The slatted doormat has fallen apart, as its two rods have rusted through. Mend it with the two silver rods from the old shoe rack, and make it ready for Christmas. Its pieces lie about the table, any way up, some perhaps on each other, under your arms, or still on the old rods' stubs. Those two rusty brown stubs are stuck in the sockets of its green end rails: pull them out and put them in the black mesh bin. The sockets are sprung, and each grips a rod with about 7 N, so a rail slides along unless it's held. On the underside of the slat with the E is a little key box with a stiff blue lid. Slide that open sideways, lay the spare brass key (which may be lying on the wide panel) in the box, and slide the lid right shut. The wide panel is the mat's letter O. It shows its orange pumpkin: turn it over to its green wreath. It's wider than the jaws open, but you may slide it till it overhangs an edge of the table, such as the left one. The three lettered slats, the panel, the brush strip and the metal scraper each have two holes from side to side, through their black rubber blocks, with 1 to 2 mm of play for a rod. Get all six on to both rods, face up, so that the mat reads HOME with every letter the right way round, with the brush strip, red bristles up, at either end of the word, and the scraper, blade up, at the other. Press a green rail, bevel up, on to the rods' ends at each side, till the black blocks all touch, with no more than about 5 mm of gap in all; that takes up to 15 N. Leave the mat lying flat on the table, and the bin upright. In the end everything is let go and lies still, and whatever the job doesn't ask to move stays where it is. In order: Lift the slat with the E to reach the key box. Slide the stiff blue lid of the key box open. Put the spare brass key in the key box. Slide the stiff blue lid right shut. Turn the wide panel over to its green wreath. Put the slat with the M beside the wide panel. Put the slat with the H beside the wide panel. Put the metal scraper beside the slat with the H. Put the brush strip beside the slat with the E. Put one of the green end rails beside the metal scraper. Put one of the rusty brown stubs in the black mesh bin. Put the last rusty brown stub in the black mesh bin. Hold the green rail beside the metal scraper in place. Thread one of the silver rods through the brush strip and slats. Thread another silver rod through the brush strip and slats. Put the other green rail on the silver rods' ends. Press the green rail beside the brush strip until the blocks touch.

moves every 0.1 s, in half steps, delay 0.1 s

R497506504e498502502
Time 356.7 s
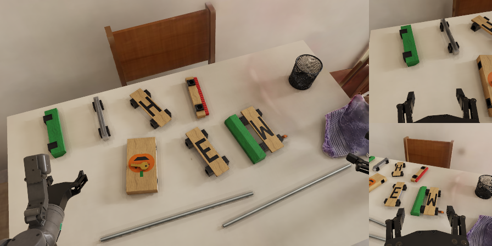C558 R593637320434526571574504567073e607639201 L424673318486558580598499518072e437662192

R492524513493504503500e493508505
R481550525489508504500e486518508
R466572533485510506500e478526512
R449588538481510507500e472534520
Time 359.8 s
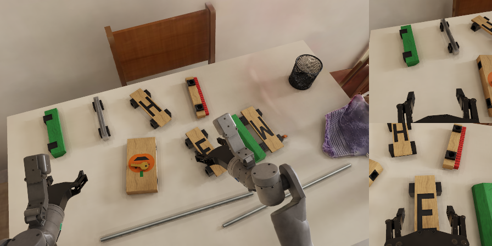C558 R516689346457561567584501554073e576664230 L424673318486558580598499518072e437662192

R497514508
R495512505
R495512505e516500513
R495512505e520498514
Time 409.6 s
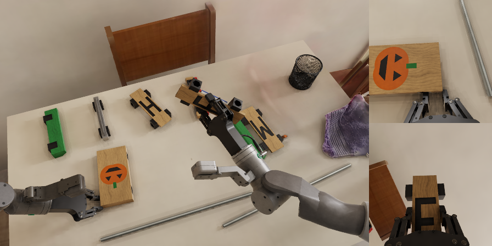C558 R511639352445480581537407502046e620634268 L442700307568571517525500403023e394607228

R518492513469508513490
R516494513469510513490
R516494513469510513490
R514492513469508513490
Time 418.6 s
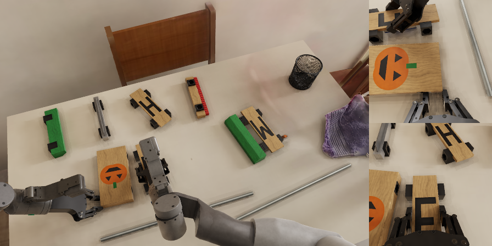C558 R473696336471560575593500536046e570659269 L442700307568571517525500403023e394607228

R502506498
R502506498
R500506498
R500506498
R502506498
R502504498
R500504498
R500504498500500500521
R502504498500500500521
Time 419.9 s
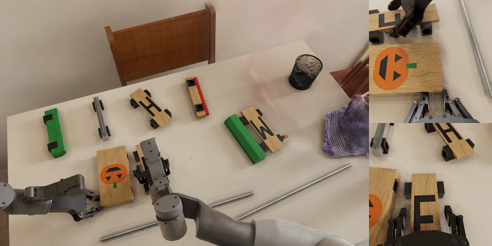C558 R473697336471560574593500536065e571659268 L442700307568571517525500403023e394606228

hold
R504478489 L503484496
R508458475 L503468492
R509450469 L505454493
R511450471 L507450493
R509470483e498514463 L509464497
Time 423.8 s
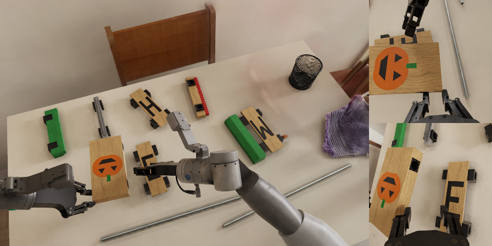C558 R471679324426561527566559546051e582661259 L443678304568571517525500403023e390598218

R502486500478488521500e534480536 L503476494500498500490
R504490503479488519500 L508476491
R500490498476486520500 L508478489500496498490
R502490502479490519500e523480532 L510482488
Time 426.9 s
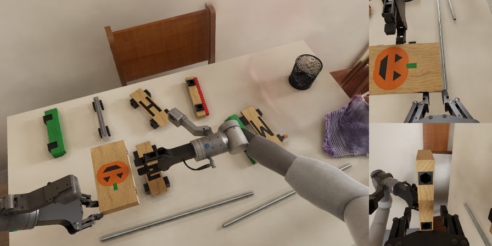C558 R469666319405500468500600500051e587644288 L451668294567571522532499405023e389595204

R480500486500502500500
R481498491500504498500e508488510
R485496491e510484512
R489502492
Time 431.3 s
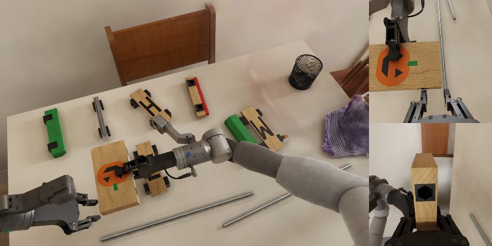C558 R457667314405501470502600500028e584641292 L449666293567571523532500405030e389595203

L492498497
L492496497
L490496496
Re503490509 L490496496
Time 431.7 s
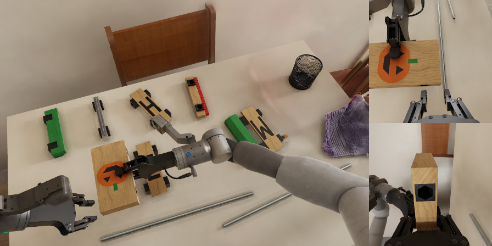C558 R457666314405501470502600500028e584641292 L448665293567570523532500405030e389595202

Re505488509 L490496496
L490496498
L490496496
L492496497
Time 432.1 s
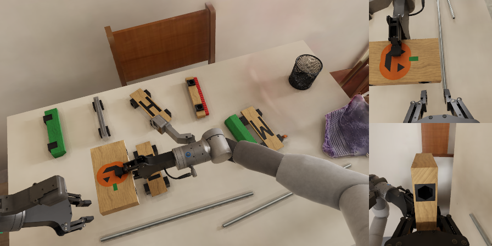C558 R457666314405501470502600500028e584640293 L446664292567571523532500405030e389595201

L492496497
L490496496
L490496496
L492496497
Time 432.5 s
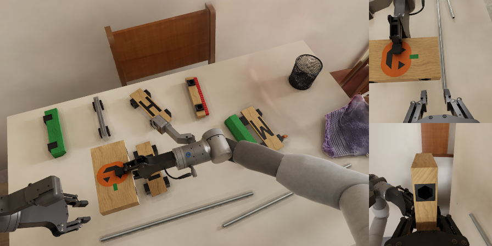C558 R457666314405501470502600500028e584640293 L445663292567571523532500405030e389594200

L494498499
R500500500519500505490 L496500499
R500500500538500513490
R500500500562498519490
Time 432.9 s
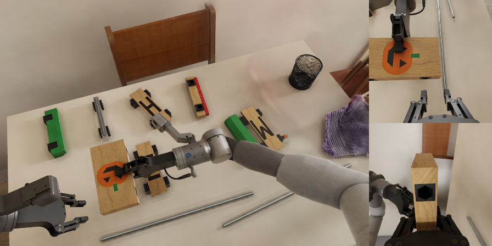C558 R457666314404501470498599510028e584639293 L444663292567571523532500405030e389594200

R500502498581498524490
R500498498589498527490
R500500498593498528490
R500500500596498531490
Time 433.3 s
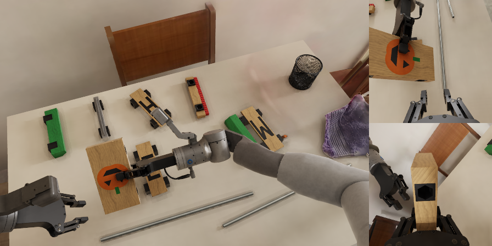C558 R457666314405502470481573566028e585638294 L444663292567571522532500405030e389594200

R500500500598498531490
R500502500598498529490
R500502502598500531490
R499502504598500531490
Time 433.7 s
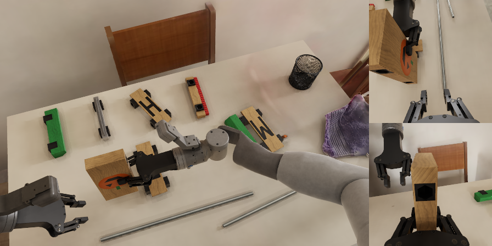C558 R457666314405502470470502595028e584637295 L444663292567571522532499405030e389594200

R500502502598500531490
R500496502596498531490
R499498504592498530490
R497494506588500531490
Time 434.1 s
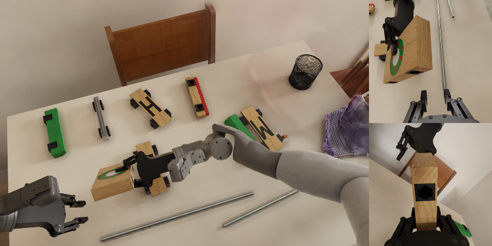C558 R458667313405503469476431568028e584637295 L444663292567571522532499405030e389594200

R497494504590500532490
R500494502580498528490
R500488500573498527490
R498488498551498521490
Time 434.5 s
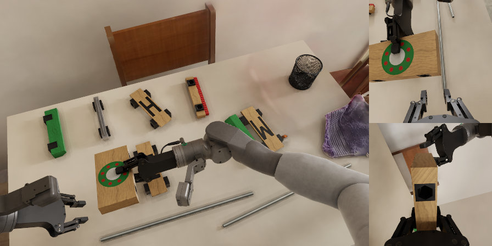C558 R458668314405504470490402520028e583640293 L444663292567571522532499405030e389594200

R498490500528500513490
R498494500511500506490
R498494500e501494506
hold
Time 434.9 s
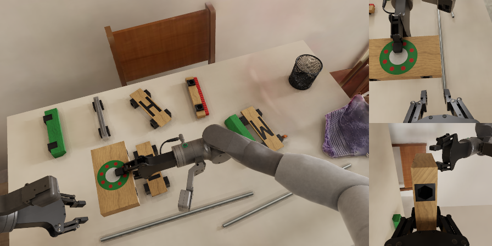C558 R457667314405503470497400501028e583640293 L444663292567571522532499405030e389594200

hold
hold
hold
hold
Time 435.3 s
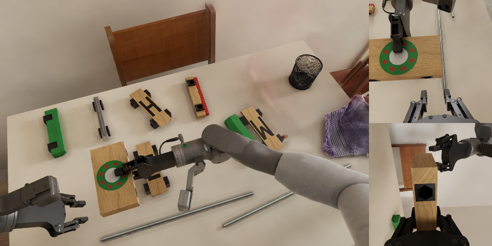C558 R457666314405502470497400500028e583639293 L444663292567571522532499405030e389594200

hold
L510512500
L518522499498502498500
L521526496
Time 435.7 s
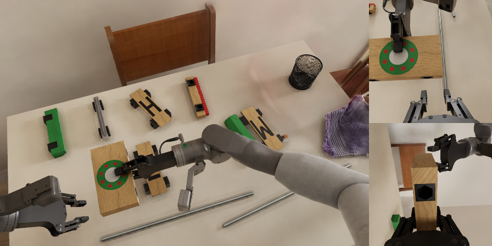C558 R457666314405502470498400500028e583639293 L445664292567571522532500405030e389595200

L518520499499502496500
L516514501
L514510502
L512508502
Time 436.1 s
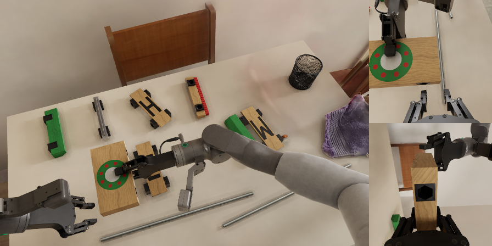C558 R457666314405502470498400500028e583639293 L448668292569569521531499405030e389595202

L512504500
L514502500
L516500503
L516500503
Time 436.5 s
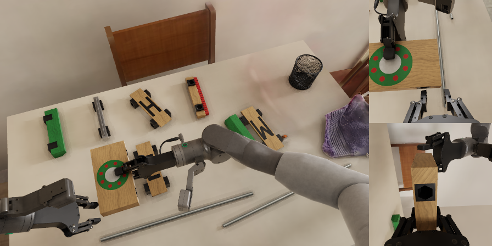C558 R457666314405502470498400500028e583639293 L450668292569569521531499405030e389595203

L510500502
L504500501
hold
hold
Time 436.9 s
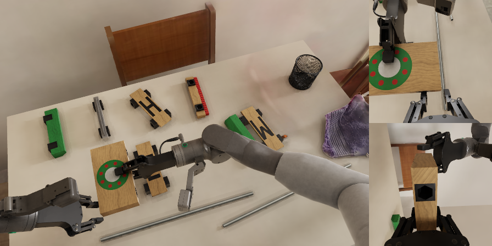C558 R457666314405502470498400500028e583639293 L451668293569569521530498405030e389595204

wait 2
L502500500500500500470
L502500500500500500470
L502502498500502500478
L502502498500502500478
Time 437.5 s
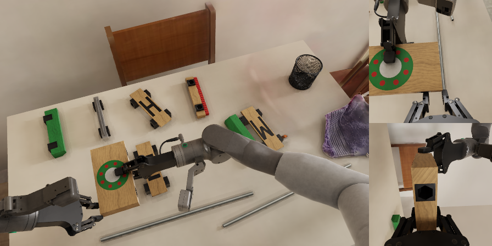C558 R457666314405502470497400501028e583639293 L451668293569569521531499405023e389595204

L502500498500500500478
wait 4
R500500500500500500525
R500500500500500500525
R500500500500500500520
R500504498500500500505 L495500503
R500504498 L495498503
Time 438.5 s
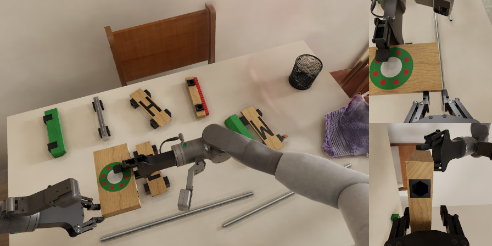C558 R457666314405502470498400501051e584639293 L452669292569569521530498405022e389595204

R502504498 L497498504
R502504498
R512504502
R523502506
R529500509
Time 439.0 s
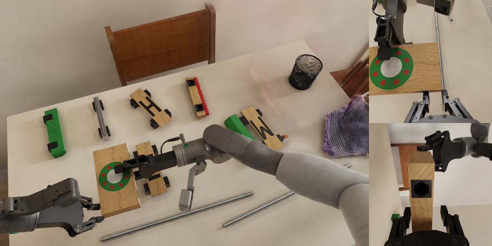C558 R459666314405502470498400501052e584639293 L452669293569569521530498405022e389595204

R529498509
R519498505
R519498505498502500500
R525498506
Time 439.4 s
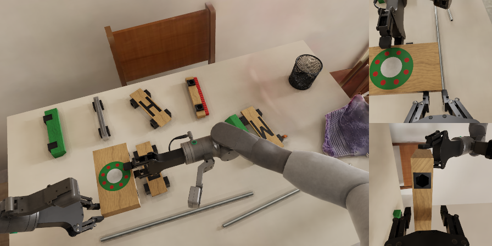C558 R463666316404502470498400501052e587638293 L452668293569569521530498405022e389595204

R529500511496504499500
R529500511496504499500
R529500509496504499500e524484504
R527498509496504501500e522482504
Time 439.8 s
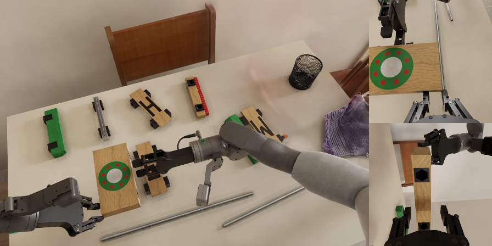C558 R469666318404502473497400504052e592637292 L452668293569569521530498405022e389595204

R525500510490508498500 L496506499
R524498514482516499500 L492510501
R525502510482516499500 L490514500
R525502508480516497500 L490516500
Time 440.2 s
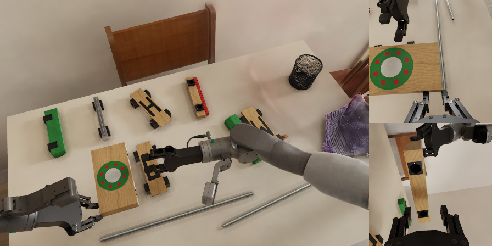C558 R474666321402500481498401513052e598635290 L450669293569569522531499405022e389596204

R524500512478518496500 L490520500
R523500510482516499500 L490518498498500500490
R521502508484514499500 L488520498
R523500510482516497500 L486524500500500502490
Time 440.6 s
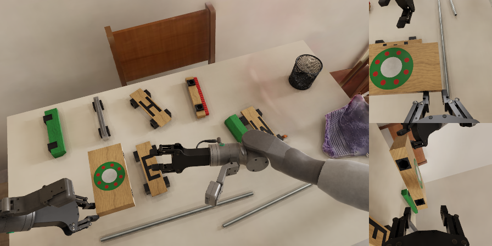C558 R478666324400499494499404528052e604634287 L447672294569569522532499405022e389596205

R525500510482518497500 L484526499
R514500502490510500500 L492516499
R512502502490508500500 L492516499498498500490
R516498511486512500500 L488522500
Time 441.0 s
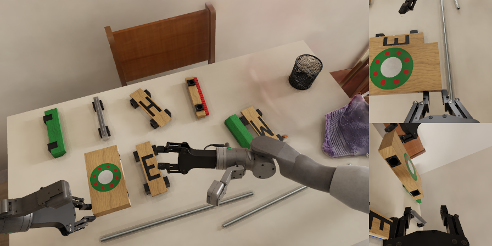C558 R482666326400500504501407538052e609632284 L444676295568570523533499405022e389597206

R521500510484514497500 L486526500
R515500507488510498500 L490520500
R515500505488510498500 L490520500500500502490
R519498509484514499500 L486522500
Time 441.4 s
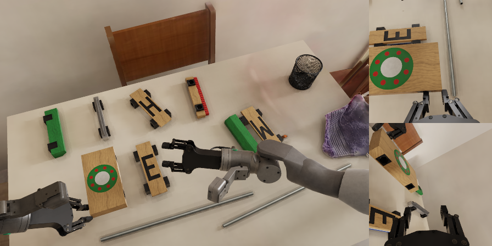C558 R485666328401502513504412547052e613631282 L441680295567570523534499406022e389598207

R521500508482514499500 L484524499498498500490
R515500507488510498500 L488520500
R515500507488510498500 L492518499
R515498509486514500500 L492518501
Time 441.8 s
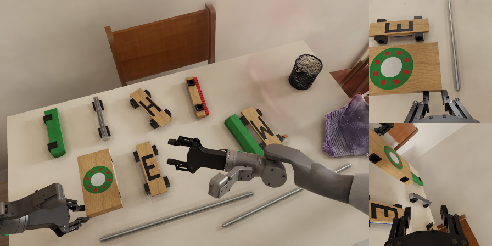C558 R489666331402505522508417555052e616628280 L438683296567571524535499406022e389598208

R515500507486512498500 L492520499
R515498505488510500500 L492518499500500500490
R511498504494508499500 L496512497
R510500504492508499500 L498512498
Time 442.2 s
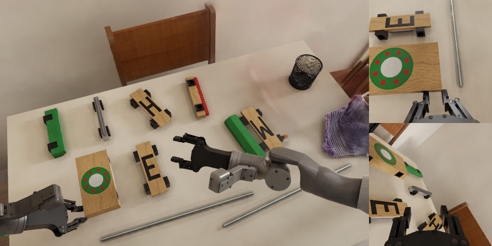C558 R492666332405509529512422562052e619626278 L436686296567570525535499406022e389599209

R511498506490508500500 L498512498
R511500504490508500500 L498512498498500502490
R511500504490508498500 L498512500
R510498504492508499500 L498510500
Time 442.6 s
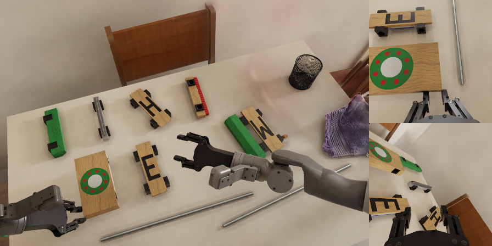C558 R494666334407511534516427566052e621625277 L435688296566571525536499407022e389600210

R510498504494506499500 L498510498
R506498503494504499500 L501508496
R507500505494504499500 L503508496
R508498503494506501500 L502508498
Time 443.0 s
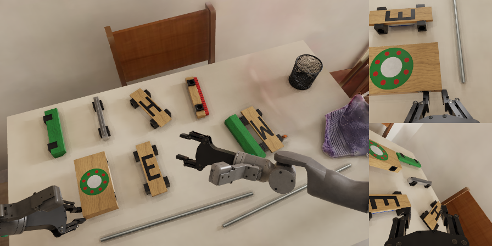C558 R496666335408514537518430569052e622624276 L434689296566571525536499407022e389600210

R508500503494506499500 L502508498
R508500503494506499500 L502508498
R510498504494506501500 L505508497
R508498503494506501500 L505506497
